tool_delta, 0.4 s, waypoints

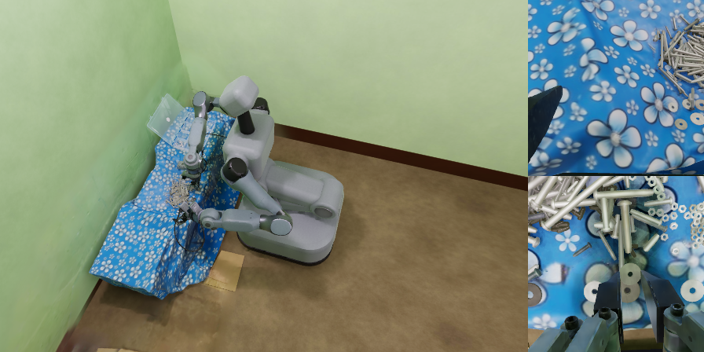R -406 1832 1216, -5 100 6, 24 -4 97, 17. L -469 1719 980, -70 57 43, 54 3 84, 101. Camera 1839, 0 81 58, 100 0 0

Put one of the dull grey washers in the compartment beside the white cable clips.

R500500500500500500493
